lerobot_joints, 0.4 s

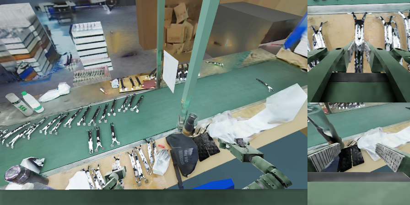R joints 79 -78 66 108 -21 -50 -143, 491 -426 215, 75 -1 -66, -2 -100 0, 85. L joints -62 -108 136 -91 56 72 -67, 375 221 50, 42 15 -90, 32 -95 -1, 26. Torso joints 368. Base. Camera 114 1 938, 68 0 -73, 0 -100 0
{"right_j1.pos": 78.6, "right_j2.pos": -77.8, "right_j3.pos": 66.0, "right_j4.pos": 107.7, "right_j5.pos": -20.7, "right_j6.pos": -49.9, "right_j7.pos": -143.0, "right_grip.pos": 100, "left_j1.pos": -61.9, "left_j2.pos": -108.0, "left_j3.pos": 135.6, "left_j4.pos": -91.3, "left_j5.pos": 56.5, "left_j6.pos": 72.0, "left_j7.pos": -66.7, "left_grip.pos": 30, "t1.pos": 368.0, "forward.pos": 0.0, "left.pos": 0.0, "turn_left.pos": 0.0}

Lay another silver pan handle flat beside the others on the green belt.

{"right_j1.pos": 78.6, "right_j2.pos": -77.8, "right_j3.pos": 66.0, "right_j4.pos": 107.7, "right_j5.pos": -20.7, "right_j6.pos": -49.9, "right_j7.pos": -143.0, "right_grip.pos": 100, "left_j1.pos": -68.8, "left_j2.pos": -108.1, "left_j3.pos": 131.2, "left_j4.pos": -96.8, "left_j5.pos": 48.9, "left_j6.pos": 76.7, "left_j7.pos": -56.9, "left_grip.pos": 0, "t1.pos": 368.0, "forward.pos": -0.1, "left.pos": 0.0, "turn_left.pos": 0.0}
